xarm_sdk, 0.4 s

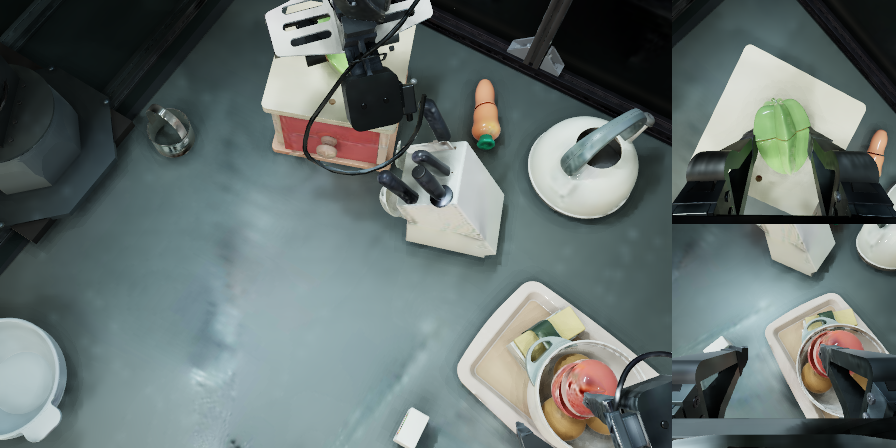R 21 -186 125, 37 59 -72, 78 -62 -11, 63. L 251 174 134, 22 17 -96, 73 -69 5, 43. Camera -105 -37 704, 29 18 -94, 52 -85 0
right.set_servo_cartesian([21.4, -186.3, 125.1, -171.6, -43.4, 45.6])
right.set_gripper_position(850)
left.set_servo_cartesian([251.3, 173.7, 133.8, 177.0, -16.0, 47.5])
left.set_gripper_position(577)

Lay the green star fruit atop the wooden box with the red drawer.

right.set_servo_cartesian([21.3, -186.2, 125.3, -171.5, -43.4, 45.6])
left.set_gripper_position(850)
